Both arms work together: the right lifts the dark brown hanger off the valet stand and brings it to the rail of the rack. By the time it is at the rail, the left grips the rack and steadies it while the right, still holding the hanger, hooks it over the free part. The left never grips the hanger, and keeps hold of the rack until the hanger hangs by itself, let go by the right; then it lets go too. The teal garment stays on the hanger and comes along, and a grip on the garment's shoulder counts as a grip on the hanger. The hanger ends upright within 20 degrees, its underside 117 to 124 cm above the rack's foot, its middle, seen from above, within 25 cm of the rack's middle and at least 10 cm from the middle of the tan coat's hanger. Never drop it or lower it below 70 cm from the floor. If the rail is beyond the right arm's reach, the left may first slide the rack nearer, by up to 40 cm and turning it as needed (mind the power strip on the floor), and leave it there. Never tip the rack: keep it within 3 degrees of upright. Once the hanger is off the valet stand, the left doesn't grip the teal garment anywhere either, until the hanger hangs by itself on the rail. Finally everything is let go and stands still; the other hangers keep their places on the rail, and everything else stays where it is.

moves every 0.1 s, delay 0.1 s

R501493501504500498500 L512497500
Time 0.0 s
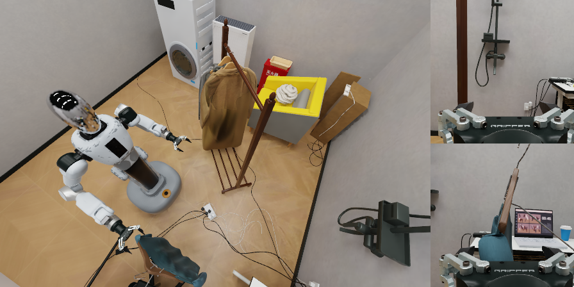C559 R395773243586500449449495414101e253784326 L450780409586506449449496414101e304759483

R503487501507501496500 L524495501
R505476502509502493500 L537490502500500498500e541516519
R505472503512502492500 L543490503e548518519
R504473502510502493500 L548490502501500498500
R504477501508502494500 L551489503
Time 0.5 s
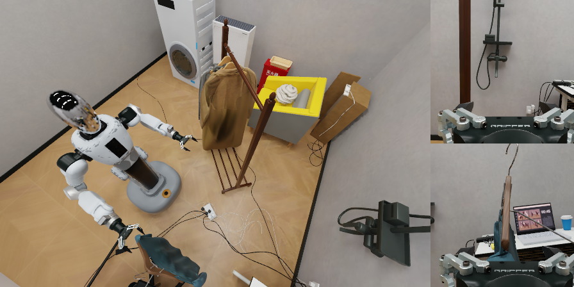C559 R397766244585501447447514416101e258788329 L466777409585505448448496414101e321767489

R502488501504501496500 L553488504500499498500
R500493500 L553488504
L553489504501499498500
L553488505
L553490504
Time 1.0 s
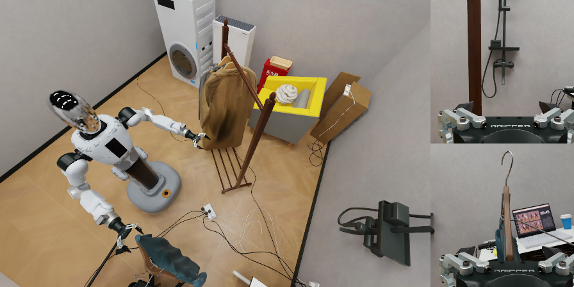C559 R397761245584500446447520418101e261790330 L493770410586503449449498414101e347777489

L552490503500499499500
L552491503
L552492502500500499500
L553491501
L554493499500499499500
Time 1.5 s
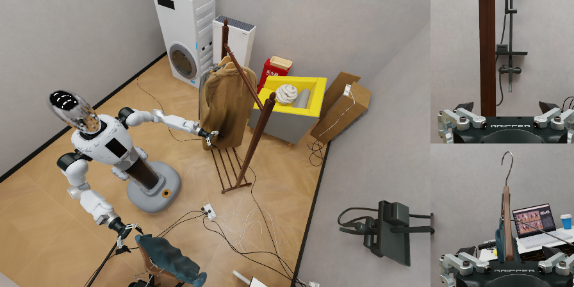C559 R397761245584500446447520418101e261790330 L517765411586501449449499414101e370779486

L553495494
L552497491
L549498487
L547499485
L539501485
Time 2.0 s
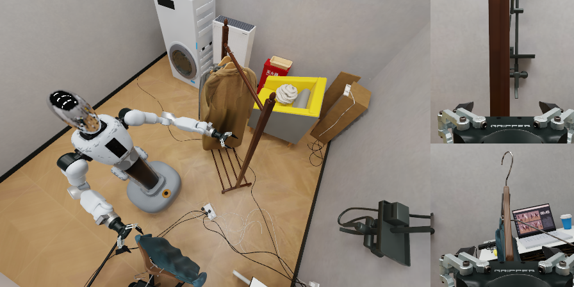C559 R397761245584500446447520418101e261790330 L543761406586500450450500414101e394776477

L533502486
L518503492
L506503498
L501502501
L500501499
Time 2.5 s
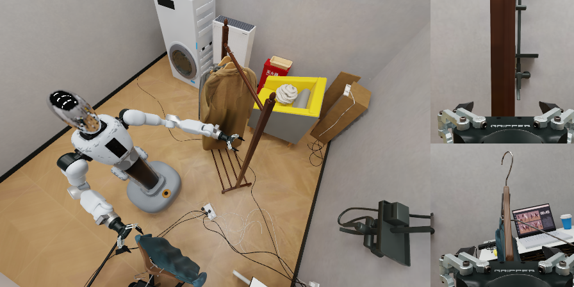C559 R397761245584500446447520418101e261790330 L556761401587500450450500413101e406774467

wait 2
L513500494501500499500
L526500488
L534501484
L537502484
L532503486500500500469
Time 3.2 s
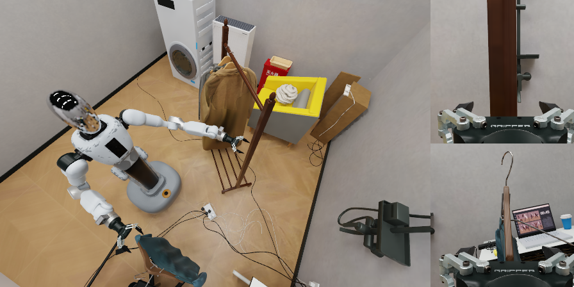C559 R397761245584500446447520418101e261790330 L564760396586499450450501414101e413772461

L526503489500499500469
L514505495500499501460
L504503499500500501460
L501502502501500501460
L500500500500500500460
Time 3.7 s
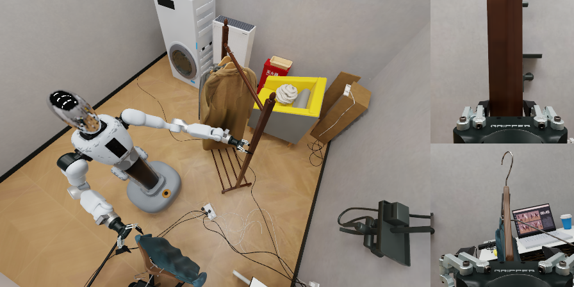C559 R397761245584500446447520418101e261790330 L575761392587499450450501413050e421767451

L500500499500500500460
L500500499500500500460
L500500499500500500460
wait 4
L495500497
L490498495
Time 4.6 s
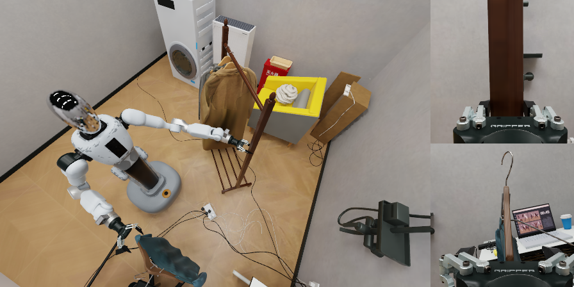C559 R397761245584500446447520418101e261790330 L574761392587500450450501413049e421768452

L484497491
L482497490
L478496486
L475496483
L474495477
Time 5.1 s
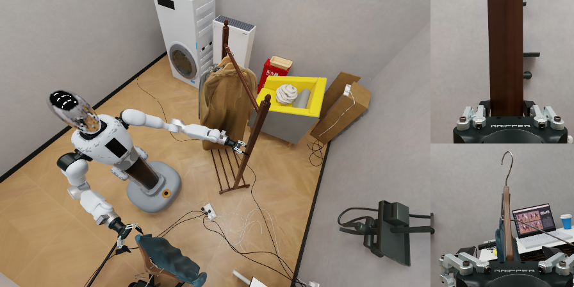C559 R397761245584500446447520418101e261790330 L567761388587500451451501413049e416772454

L474494472
L476493465500503499490
L478493460500504499490
L480491454499504499490
L481491448499505498490
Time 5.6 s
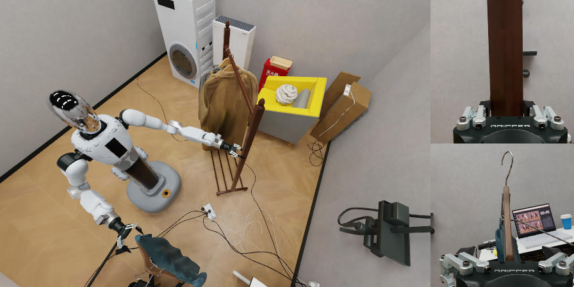C559 R397761245584500446447520418101e261790330 L559761381589502454454502411048e412776452

L484491445499505498490
L487492446499505499490
L491493449498505499490
L494494452498504499490
L496494454499503499490
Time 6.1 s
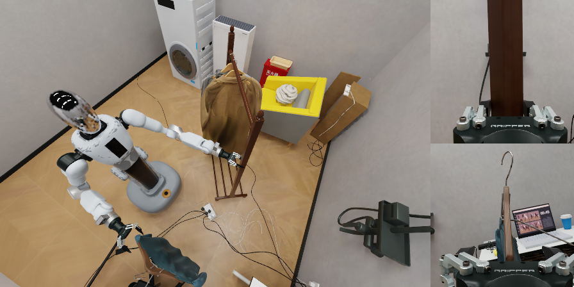C559 R397761245584500446447520418101e261790330 L557761363588501453453501412048e413778442

L496492448499504499490e509496470
L496492443499504499490
L494492446499505499490
L497493452499504499490
L498492455499503499490
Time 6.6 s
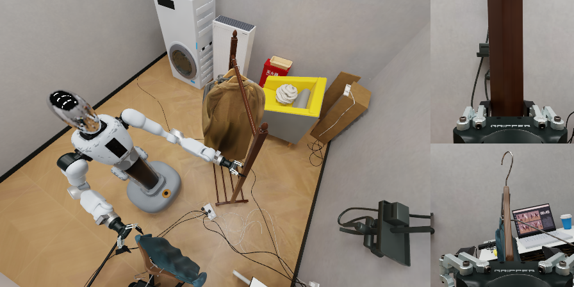C559 R397761245584500446447520418101e261790330 L559760348588501453453501412048e417776431

L498490454499503499490
L498488447499504498490e510485468
L497490442499505499490
L505487425500504499490e518472449
L495488426500506500490
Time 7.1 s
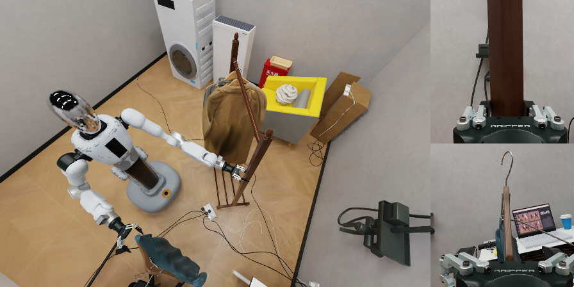C559 R397761245584500446447520418101e261790330 L561760339589500454454501411048e420772422

L503485426500504499490e518468452
L489485430499508499490e512477470
L492484431500507499490e513475467
L493483429501507499490e515473465
L501483425501505500490e521466459
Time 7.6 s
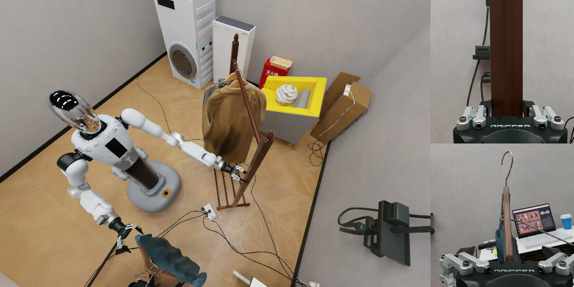C559 R397761245584500446447520418101e261790330 L560759338589499454454500411047e419773422

L499483426501506499490e521467462
L484481430501510499490e511480474
L496480429502507498490e520468468
L487483432500509498490
L488487459498506498490
